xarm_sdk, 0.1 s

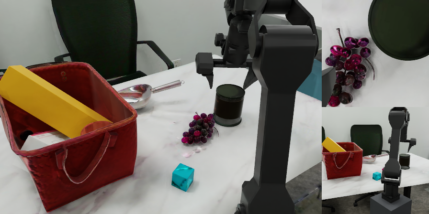R 239 -348 143, 16 -19 -97, -81 -59 -2, 86. Camera -37 325 519, 51 -68 -53, -80 -60 0
arm.set_servo_cartesian([239.2, -348.0, 143.4, -178.9, -14.3, -54.3])
arm.set_gripper_position(850)

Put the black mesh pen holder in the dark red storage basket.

arm.set_servo_cartesian([234.3, -366.4, 133.2, -180.0, -12.8, -57.1])
